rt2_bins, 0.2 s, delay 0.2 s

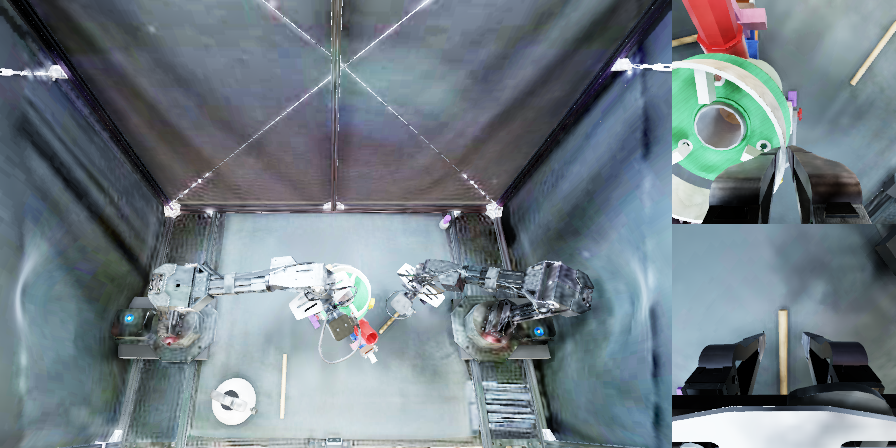R 97 -255 61, -1 0 -100, -72 -70 1, 35. L 6 34 282, -1 -2 -100, -53 85 -1, 3. Camera -248 10 1228, 45 -1 -89, 0 -100 1

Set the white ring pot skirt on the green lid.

0 128 128 128 128 128 128 112 128 128 124 128 128 128 255
